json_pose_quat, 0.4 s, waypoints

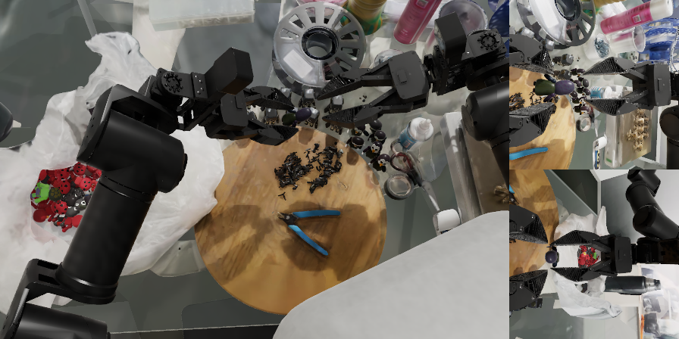R 449 -94 189, -3 95 -30, 100 2 -5, 35. L 446 -35 166, 0 -82 -57, -100 0 0, 38. Camera 153 77 884, 28 -5 -96, -16 -99 0
{"right": {"position": [0.449, -0.094, 0.189], "rotation": [0.436, -0.575, -0.565, -0.400], "gripper": 0.035}, "left": {"position": [0.446, -0.035, 0.166], "rotation": [0.327, 0.627, -0.627, 0.327], "gripper": 0.038}}

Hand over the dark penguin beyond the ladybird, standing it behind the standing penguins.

{"right": {"position": [0.449, -0.057, 0.177], "rotation": [0.438, -0.583, -0.557, -0.398]}, "left": {"rotation": [0.327, 0.628, -0.626, 0.326], "gripper": 0.000}}
